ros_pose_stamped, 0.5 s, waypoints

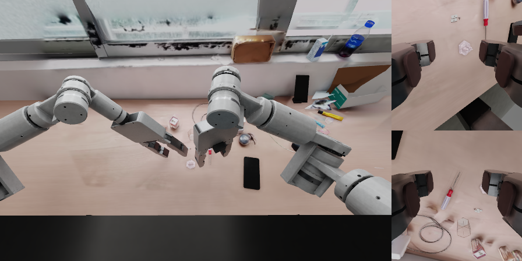R 390 -72 74, 0 1 -100, -38 92 1, 101. L 412 86 76, -3 -52 -86, -21 -83 51, 94. Base. Head 0 58. Camera 65 -2 822, 53 0 -85, 0 -100 0
right_pose: {position: {x: 0.3902, y: -0.0723, z: 0.0743}, orientation: {x: 0.194, y: -0.981, z: -0.003, w: 0.002}}
right_gripper: {position: 0.1010}
left_pose: {position: {x: 0.4124, y: 0.0862, z: 0.0763}, orientation: {x: 0.958, y: -0.105, z: 0.011, w: 0.268}}
left_gripper: {position: 0.0936}
base: {forward: 0.0000, left: 0.0000, turn_left: 0.000}
head: {pan: 0.000, tilt: 1.012}

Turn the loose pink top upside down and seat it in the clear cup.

right_pose: {position: {x: 0.3895, y: -0.0398, z: 0.0691}, orientation: {x: 0.186, y: -0.982, z: -0.003, w: 0.003}}
right_gripper: {position: 0.1007}
left_pose: {position: {x: 0.4363, y: 0.1087, z: 0.0927}, orientation: {x: 0.950, y: -0.130, z: 0.033, w: 0.283}}
left_gripper: {position: 0.0946}
head: {pan: 0.000, tilt: 1.011}
